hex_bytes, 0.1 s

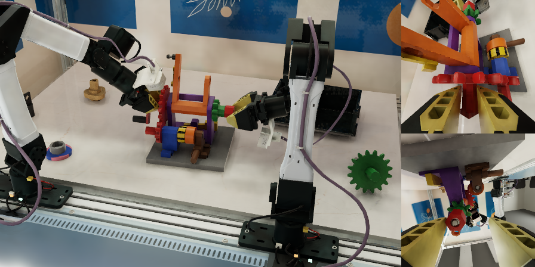R 81 635 1135, -95 28 15, -19 -13 -97, 69. L -111 635 1190, 72 68 15, -18 39 -90, 22. Camera 756, 0 52 85, 100 0 0

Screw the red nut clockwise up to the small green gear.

8008008008378067503F6800800800800800800FFF
